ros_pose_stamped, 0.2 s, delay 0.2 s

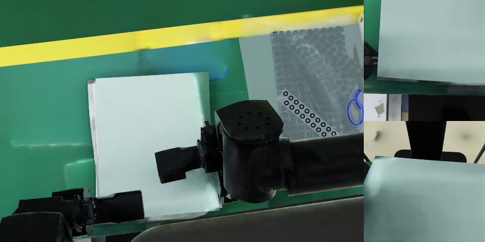R 151 -52 17, -47 2 -88, 88 6 -47, 0. L 158 219 18, -1 -3 -100, -100 1 1, 0. Camera 160 35 896, 17 -2 -99, -12 -99 0
right_pose: {position: {x: 0.1515, y: -0.0524, z: 0.0166}, orientation: {x: -0.667, y: -0.705, z: 0.159, w: 0.184}}
right_gripper: {position: 0.0000}
left_pose: {position: {x: 0.1582, y: 0.2194, z: 0.0185}, orientation: {x: 0.703, y: -0.711, z: 0.007, w: 0.012}}
left_gripper: {position: 0.0000}

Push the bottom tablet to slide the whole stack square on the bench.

right_pose: {position: {x: 0.1726, y: -0.0379, z: 0.0232}, orientation: {x: -0.653, y: -0.719, z: 0.142, w: 0.189}}
left_pose: {position: {x: 0.1734, y: 0.2047, z: 0.0226}, orientation: {x: 0.703, y: -0.710, z: 0.021, w: 0.019}}
